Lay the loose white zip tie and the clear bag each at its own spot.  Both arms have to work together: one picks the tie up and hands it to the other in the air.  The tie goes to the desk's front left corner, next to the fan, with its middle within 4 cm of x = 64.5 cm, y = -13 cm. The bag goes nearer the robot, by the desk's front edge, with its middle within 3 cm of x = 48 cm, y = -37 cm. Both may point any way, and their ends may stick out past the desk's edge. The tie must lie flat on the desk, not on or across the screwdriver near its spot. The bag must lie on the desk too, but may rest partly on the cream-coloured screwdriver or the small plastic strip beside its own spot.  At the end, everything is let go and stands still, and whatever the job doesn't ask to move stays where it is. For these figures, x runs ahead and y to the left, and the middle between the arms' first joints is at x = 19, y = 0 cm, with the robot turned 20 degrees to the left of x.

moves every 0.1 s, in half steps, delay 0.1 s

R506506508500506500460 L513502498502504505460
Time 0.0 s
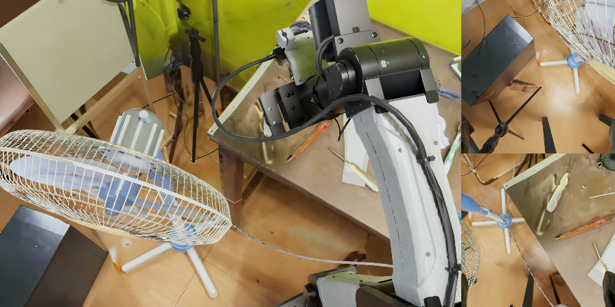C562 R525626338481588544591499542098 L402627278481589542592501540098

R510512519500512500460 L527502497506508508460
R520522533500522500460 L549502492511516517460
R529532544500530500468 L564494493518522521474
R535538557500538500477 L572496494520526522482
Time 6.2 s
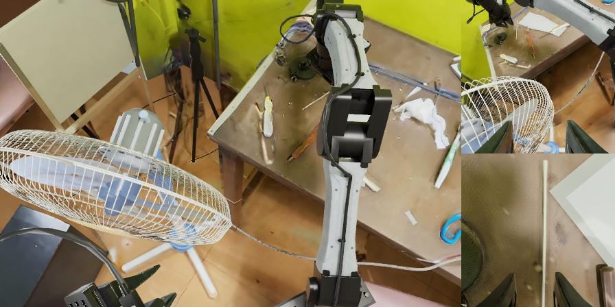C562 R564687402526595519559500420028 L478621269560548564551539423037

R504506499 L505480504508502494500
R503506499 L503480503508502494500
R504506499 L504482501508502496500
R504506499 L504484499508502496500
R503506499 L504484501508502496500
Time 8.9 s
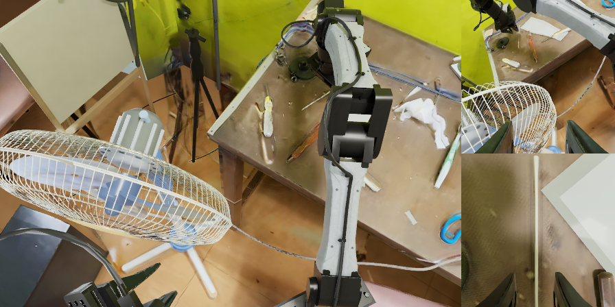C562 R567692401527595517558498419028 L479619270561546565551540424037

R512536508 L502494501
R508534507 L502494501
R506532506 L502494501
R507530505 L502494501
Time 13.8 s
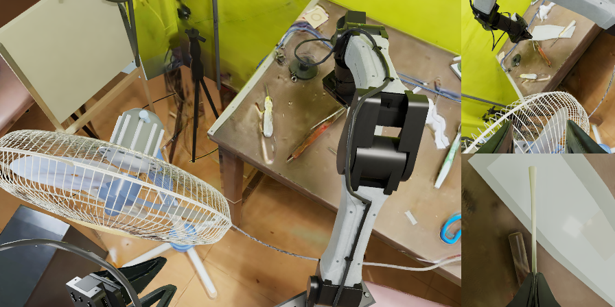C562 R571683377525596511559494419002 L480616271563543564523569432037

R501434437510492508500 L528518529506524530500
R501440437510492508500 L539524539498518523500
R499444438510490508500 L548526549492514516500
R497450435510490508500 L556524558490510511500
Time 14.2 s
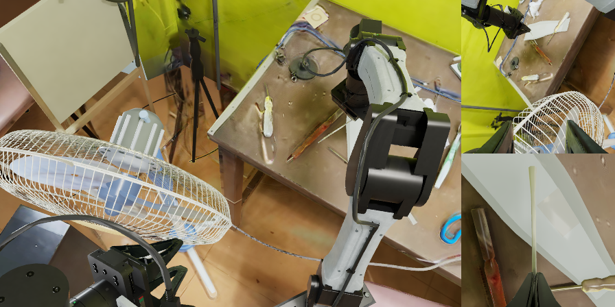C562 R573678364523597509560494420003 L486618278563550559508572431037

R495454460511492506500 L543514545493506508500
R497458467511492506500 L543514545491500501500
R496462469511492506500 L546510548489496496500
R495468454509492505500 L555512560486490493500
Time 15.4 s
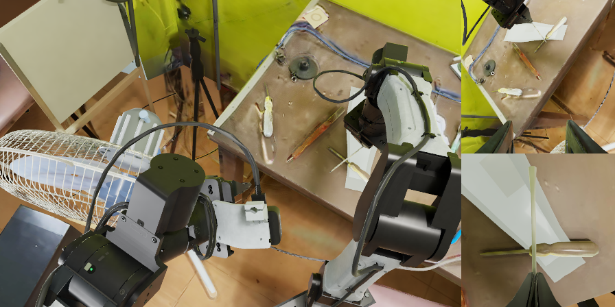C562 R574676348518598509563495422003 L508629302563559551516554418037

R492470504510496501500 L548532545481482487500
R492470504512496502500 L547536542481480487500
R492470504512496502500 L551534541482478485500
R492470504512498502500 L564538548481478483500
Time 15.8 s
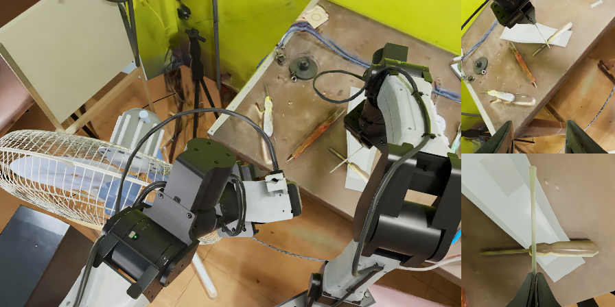C562 R574676348518598508563495423003 L515635309562560550525545415037

R494470504512498502500 L550538539483480488500
R494470504512498502500 L548544538481480487500
R494470506512498502500 L552542538480478484500
R494470506512498502500 L565548544480476480500
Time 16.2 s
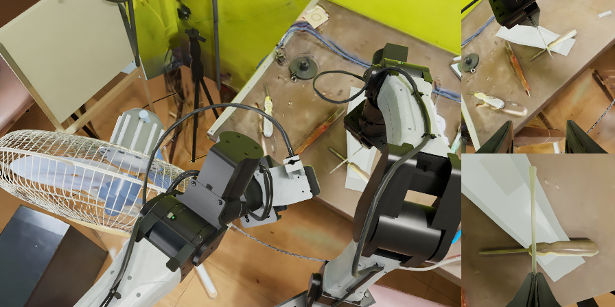C562 R574676348518598508563495423003 L525642315563560550536534413037

R492470506512498502500 L567560543475474481500
R494470506512498502500 L566568541473472480500
R494470506512498502500 L564562540476472479500
R494470506512498502500 L563562537478470479500
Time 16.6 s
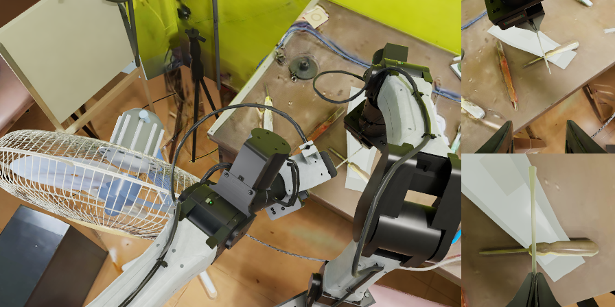C562 R574676348518598508563495423003 L533651320563561548546522414037

R494470506512498502500 L564564535476470477500
R494470506512498502500 L557558531480472480500
R494472504510498501500 L552558527480474480500
R497480503506498500500 L551560524480474480500
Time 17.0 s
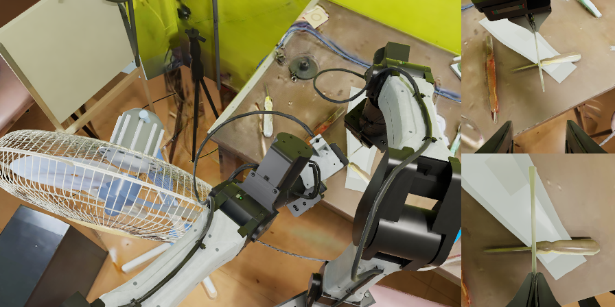C562 R573673348517598512564499423003 L542660324563560549556508418037

R499492504 L552554527486480485500
R499496502 L551552529491486490500
L537540522495490496500
L529534521498492499500
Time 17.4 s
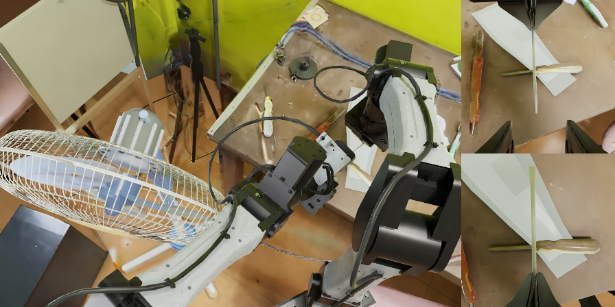C562 R573672348517598513564499423003 L549667328564559550562500421037

L526532518497494501500
L528534516
L525542513497494503500
L519544507497494503500
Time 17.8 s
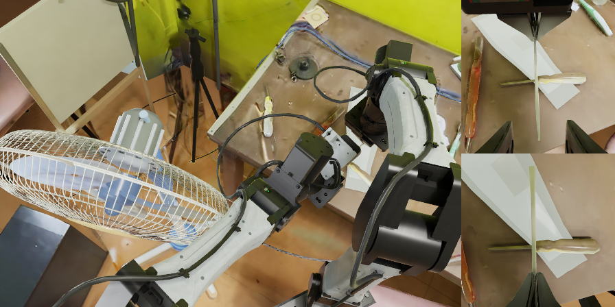C562 R573672348517598513564499423003 L552668331564558551562499422037

R499496504 L517540506497496503500
R501498504 L517536506497496503500
L518532509
L519534507497496503500
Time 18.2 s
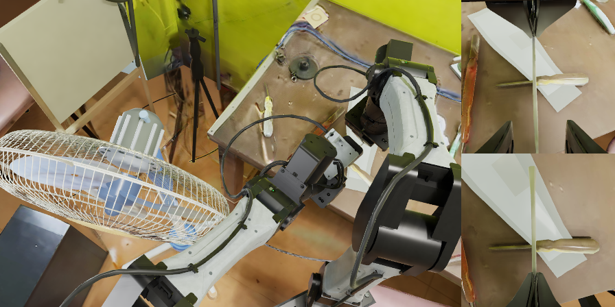C562 R573672348517598513564499423003 L554670333564558551562499422037

L516538503497496503500
L511538500496496505500
L509534499496496505500
L506530500496496505500
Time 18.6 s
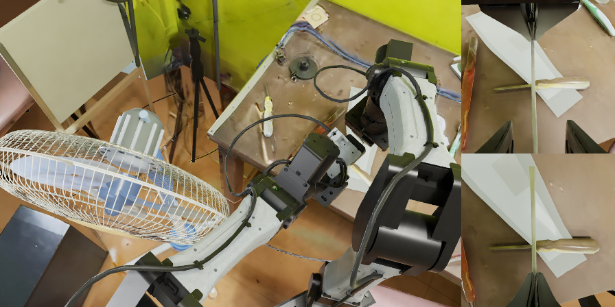C562 R573672348517598513564499423003 L555671333564558551562499422037

L506528500496496505500
L505530498496496505500
L503534497496496505500
L503536497496496505500
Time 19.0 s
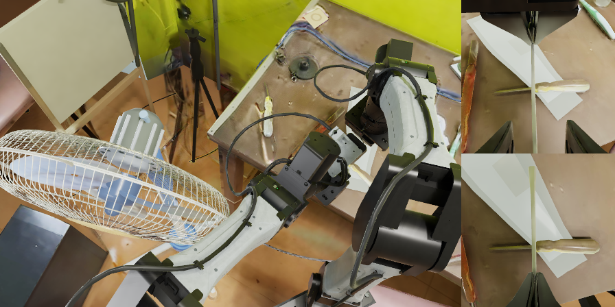C562 R573672348517598513564499423003 L555670334565557551562499422037

L503536497495496507500
L503536497495496507500
L503536497495496507500
L504536495495496507500
L504536495495496507500
L502532494494496504500
L501526496497496503500
L499524497497496503500
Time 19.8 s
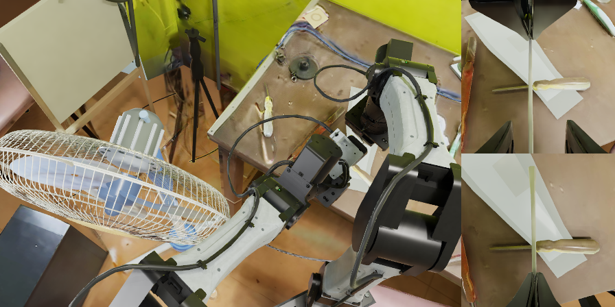C562 R573672348517598513564499423003 L556672333564558551563500422037

L499522497497496503500
L499524497497496503500
L499522497497498503500
L499524497497498503500
L499524497
L501524496
L501524496
L499524497
L499524497
L501514498497498501495
L500504500500500500495
L500504500500500500494
L500504500500500500494
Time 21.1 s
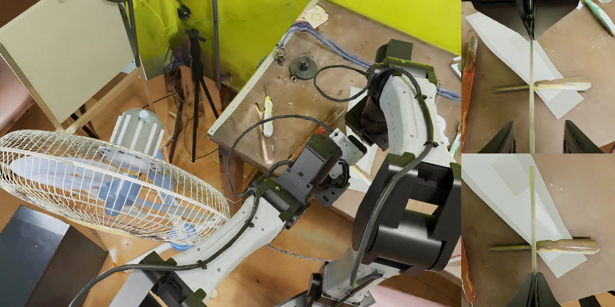C562 R573672348517598513564499423003 L556672333564558551563500422034

L500504500500500500494
L500504500500500500494
L500506500500500500494
L501506498499500502494
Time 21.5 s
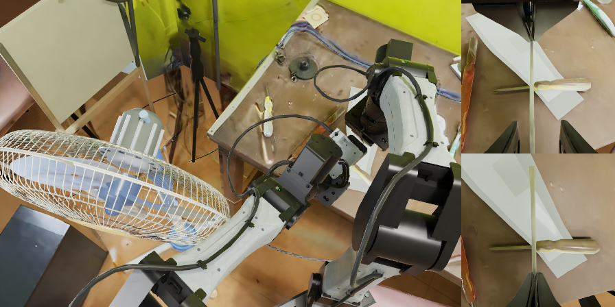C562 R573672348517598513564499423003 L556672334564557552563500422028

L501506498499500502494
L501506498499500502494
L500506500499500502494
L500506500499500502494
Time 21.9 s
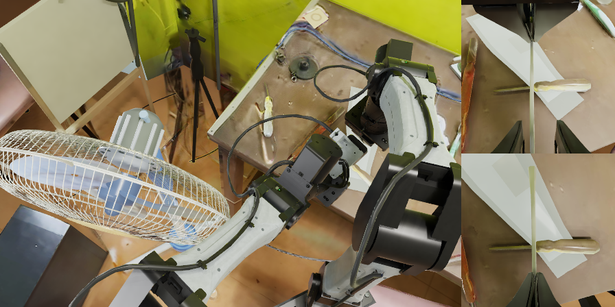C562 R573672348517598513564499423003 L556671334564557552563500422022

L500506500499500502494
L500506500499500502494
L500506500499500502494
L500506500499500502494
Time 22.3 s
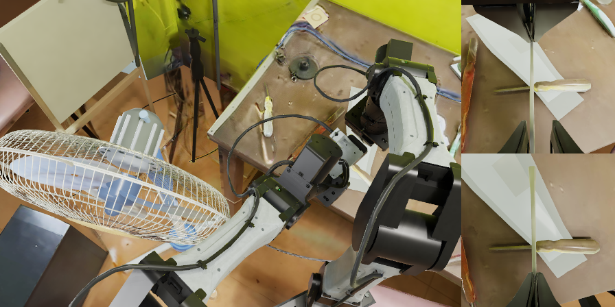C562 R573672348517598513564499423003 L556671334564557552563500422016

L498506499499500502494
L498508499499500502495
L498510499497500501495
L499508497497500501495
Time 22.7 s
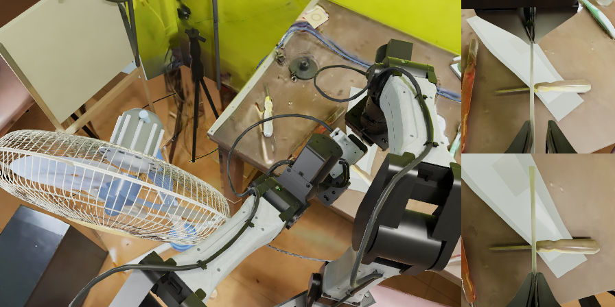C562 R573672348517598513564499423002 L556671334564557552563500422010

L499508497497500501495
L499508497497500501495
L501508496
L502508494
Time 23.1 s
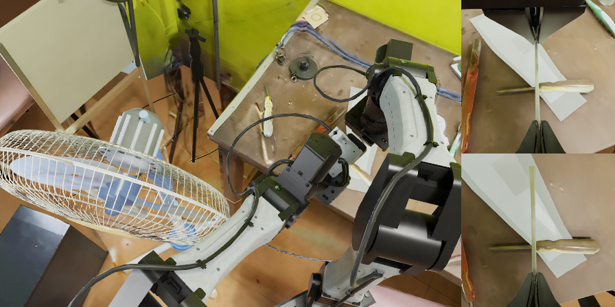C562 R573672348517598513564499423003 L555671334563557552564500423003

L502508494
R500500500500500500540 L502508494
R500498500500500500540 L502508494497502501507
R500500500500500500540 L502508494
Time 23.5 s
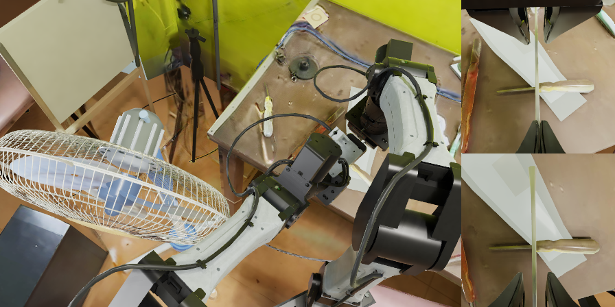C562 R573672348517598513564499423041 L555671334563557552564500423003

R500500500500500500540 L502508494
R500500500500500500540 L501508496
R500500500500500500530 L501508496
R500500500500500500514 L501508496
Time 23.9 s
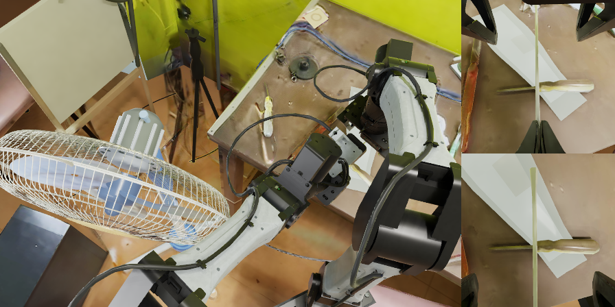C562 R573672348517598513564499423091 L555671334563557552564500423003

R500500500500500500506 L501508496
L502508494
L501506496
L501504496
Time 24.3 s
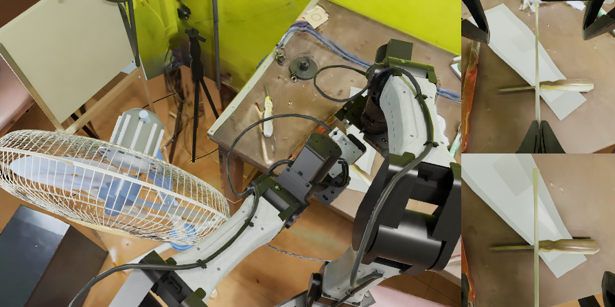C562 R573672348517598513564499423097 L555672334563557552564500423003

R506484508500498500500 L494506498500494500500
R512468519503494499500 L485510499500488500500
R521464542505484498500 L471514503500476500500
R528470552504476495500 L459516502501466498500
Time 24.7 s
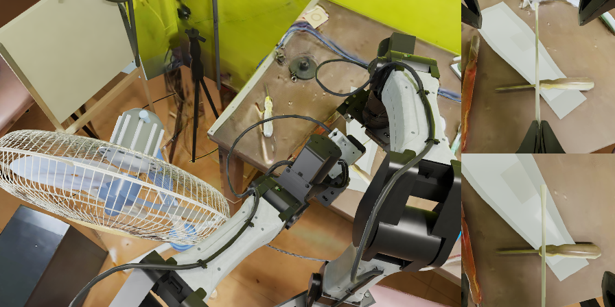C562 R575667353518597517566501425097 L554675334561559553565500424003

R528492563502466494500 L448506509503456497500
R526508571502460494500 L444486514509450493500
R518514551501466496500 L455458518512458489500
R520518558506466494500 L456444523517456487500
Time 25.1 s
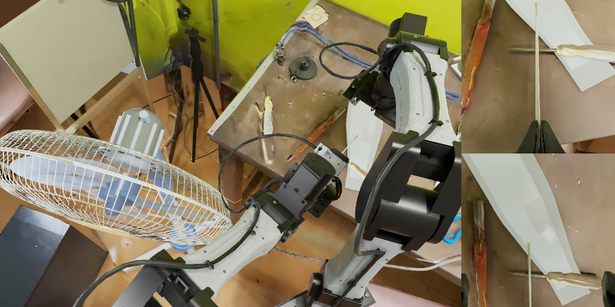C562 R579668363517596521576500435097 L547685333548564560578501437003

R523518567509464493500 L453444524517454487500
R523516567511466493500 L455452518515458488500
R524524574511466493500 L454462516514458490500
R526530575511466493500 L452464515513456492500
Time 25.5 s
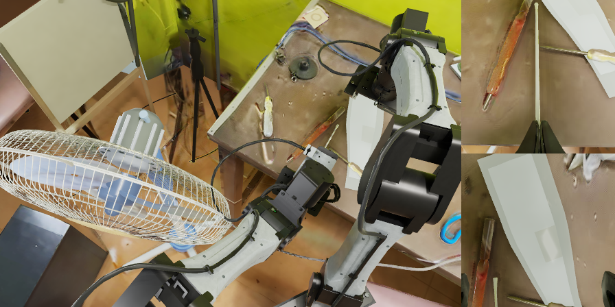C562 R582671372516595526585500447097 L542685335538561570587502451003

R526530577513466494500 L452466515513456492500
R526538577512466496500 L450468516513454492500
R524542574512466496500 L448474515513454492500
R523538572512470496500 L448482514513456494500
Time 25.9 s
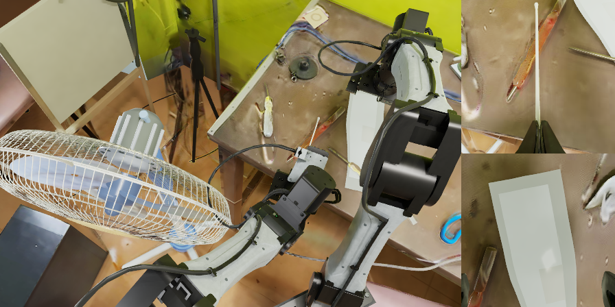C562 R586678383513594531592500461097 L537684337525558578595503468003

R522548565512472496500 L442494513513450494500
R519554560512474496500 L435506515514446496500
R513552547510480497500 L433518515513442498500
R511548536509484499500 L431532516511440500500
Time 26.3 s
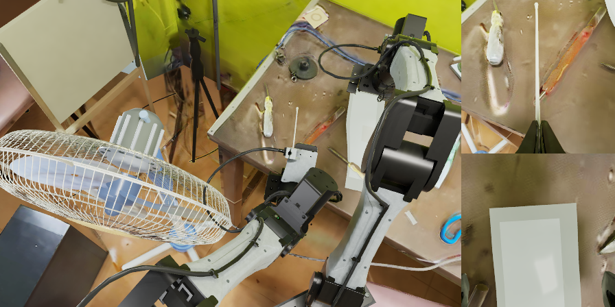C562 R589688390511593535596500471097 L530684339509553584599502488003

R506526525509490499500 L436536513511442500500
R504508518509494499500 L440528513511446500500
R503504510504496499500 L446524508513450500500
R501508504 L451524506512456502500
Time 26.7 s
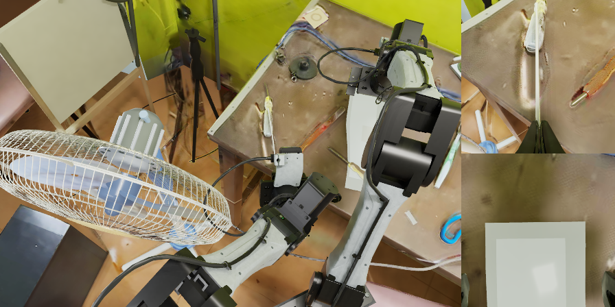C562 R590690393511592538597500474097 L524691342490551586599501511003

R499508502 L460518500509466503500
R499508502 L465520496507474505500
R499508502 L472516496507478505500
R499508502 L478514496507482505500
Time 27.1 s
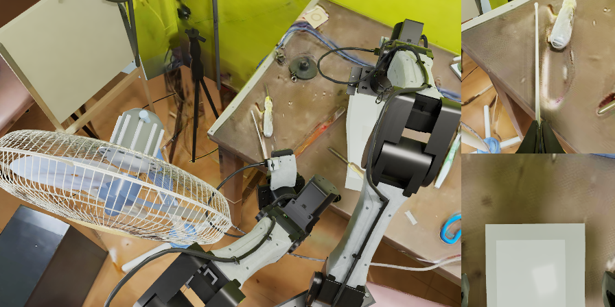C562 R590690393511592538597500474097 L521695343480549585597501523003

R499508502 L480516497505484504500
R502506501 L480512495504486506500
R502504501 L482510496504488506500
R501502498 L482510496504488506500
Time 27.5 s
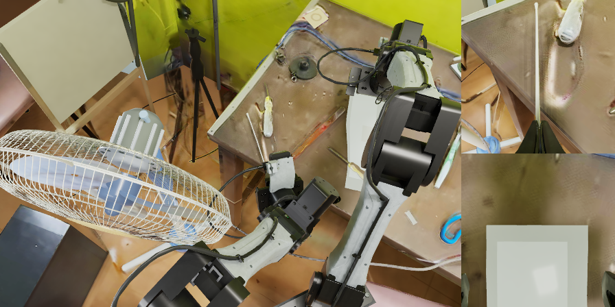C562 R590691394510592539597500475097 L520698343477548585597500526003

L482512496504490506500
L484510497504490506500
L485506495504492506500
L487500495505492504500
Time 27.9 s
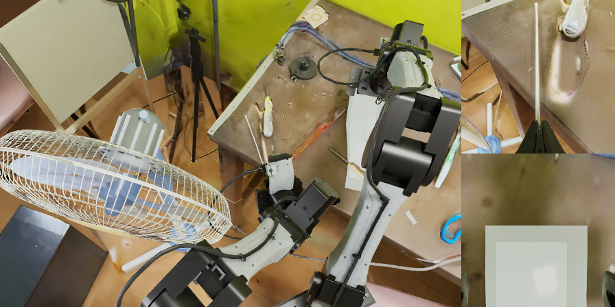C562 R590691394510592539597500475097 L520700343476548584596501527003

L487500495505492504500
L487500495505492504500
L487500495505492504500
L486500497505492504500
L486500497504492506500
L486500497502492505500
L486498497502494505500
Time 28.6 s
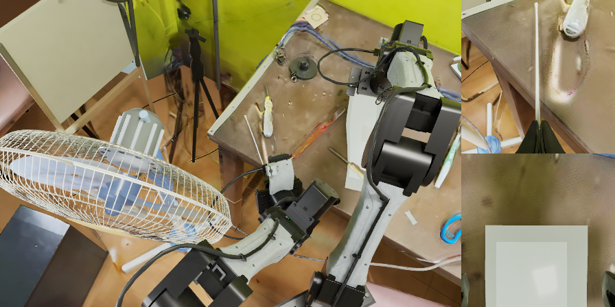C562 R590691393510592538597500475097 L520700343476548584596500528003

L485498495502494505500
L485500495502494505500
L485500495502494505500
L485500495502494505500
R502506501 L485500495502494505516
R502514501502504501500 L485500495502494505516
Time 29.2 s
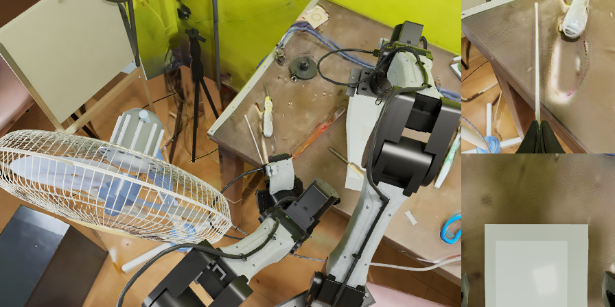C562 R590691393510592538597500475097 L520700343476548584596500528006

R502522501 L486478497501496504511
R502526501 L490458499497498503500
R501516503 L493432502487504500500
R502508505 L499400510482510496500
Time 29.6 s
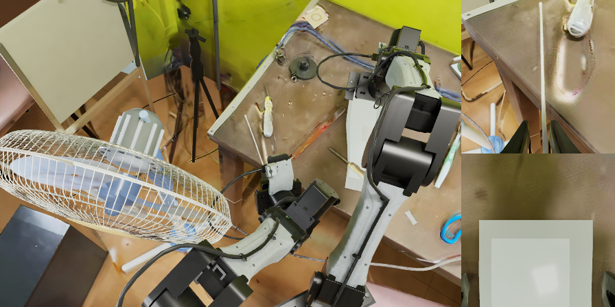C562 R590695393510592538597500475097 L518700342473549583596505528016

R502504505 L508388513484512490500
R502504505 L506372519483518488500
R501504503 L498376516478522490500
R501504503 L494392511475526493500
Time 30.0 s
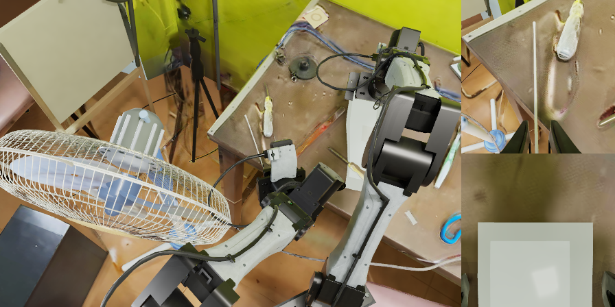C562 R590695393510592539597500475097 L520686344480556580597502523016

R501506503 L495394507474528495500
R501506503 L495400502474528495500
R501504503 L498406499478528496500
R502506501 L496426492482522496500
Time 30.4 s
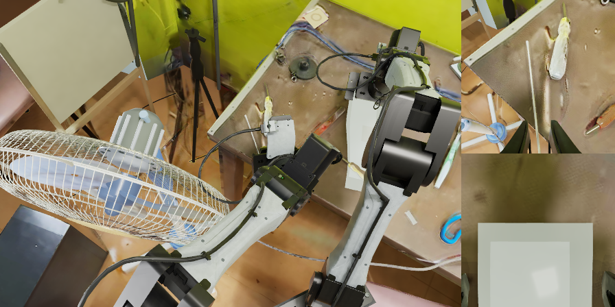C562 R590695393510591539597500475097 L519675348488564576599502513016

R501506503 L495434490486520497500
R501506503 L495436490488520498500
R501504503 L498432495491518495500
R501504503 L496428499494516494500
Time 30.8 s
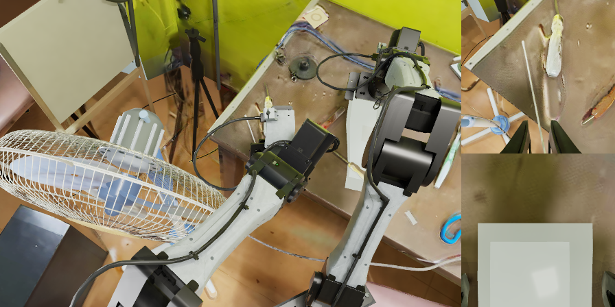C562 R590695393510591539597500475097 L519671347493570571600504506016

R499506502 L494432498496512492500
R501506503 L497448497498510493500
R501506503 L498464495500508494500
R499506502 L498470495502506494500
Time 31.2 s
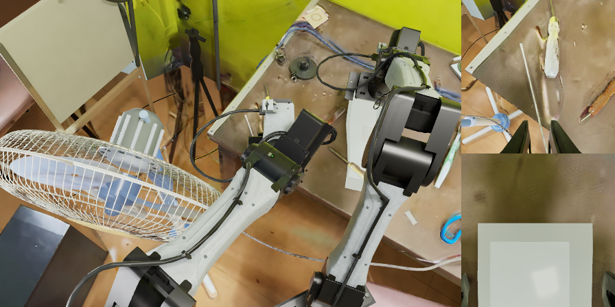C562 R590695393510591539597500475097 L519669347495572570600504503016

R501506503 L497474497502506494500
R502506501 L499470497503504492500
R499506502 L500462500505504491500
R501506503 L501458503505504491500
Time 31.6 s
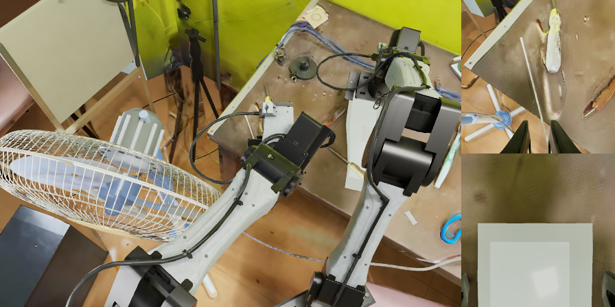C562 R590694393510591539597500475097 L518671347495573569600505503016

R502506501 L500458500505504491500
R500506500 L502456501505504491500
R499506502 L500456500505504491500
R499506502 L500456500505504491500
R500506500 L500456500505504491500
R500506500 L500456500505504491500
R500506500 L500456500505504491500
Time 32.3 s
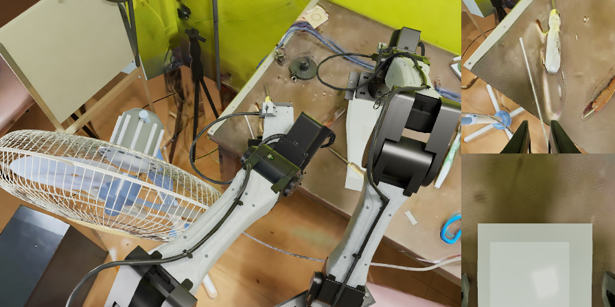C562 R590695393510591539597500475097 L518671346495573569600504502016

R500506500 L499460502505504493500
R500506500 L501472504504502495500
R500506500 L501492503
R500506500 L502506501
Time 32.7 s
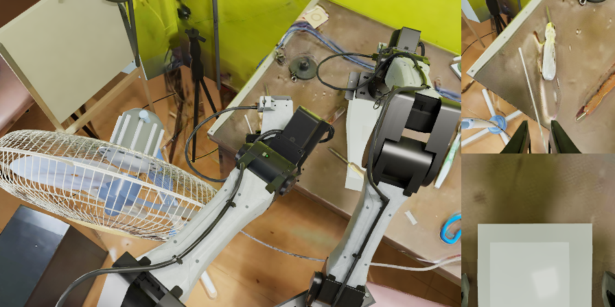C562 R590694393510591539597500475097 L518665347498571571600501501016

R500504500 L502506501
R500504500 L502506501
L502506501
L502506501
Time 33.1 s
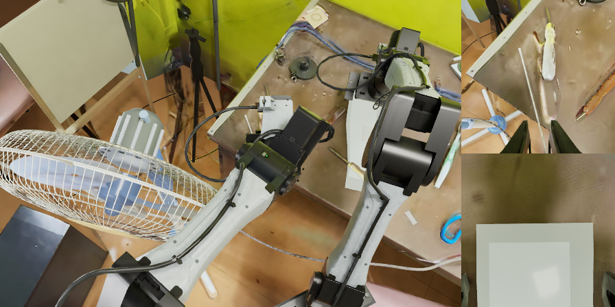C562 R590695393510592539597501474097 L518665347498571571600501501016

L502506501
L502506501
L502506501
L500506500
L500506500
L502506501
R499506502 L502506501
R500512500 L500506500
R499516502 L500506500
R500518500 L502506501
R500522500 L500506500
